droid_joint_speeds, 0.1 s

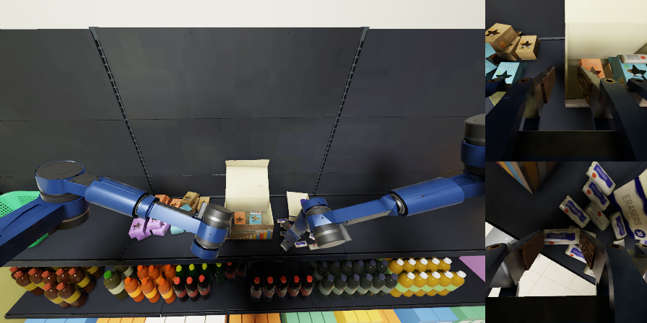R joints -14 56 -112 -123 -72 -122, 415 -195 27, 30 -2 -95, 61 -76 21, 49. L joints 5 80 -95 147 -86 71, 474 79 96, 76 -1 -64, -1 -100 0, 33. Torso joints 328. Base. Camera 14 -2 668, 85 0 -53, 0 -100 0

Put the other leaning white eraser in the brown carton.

[0.63, -0.27, -0.28, 0.67, -0.13, -0.07, 0.39, 0.00, 0.00, 0.00, 0.00, 0.00, 0.00, 0.58, 0.000, 0.000, 0.000, 0.00]
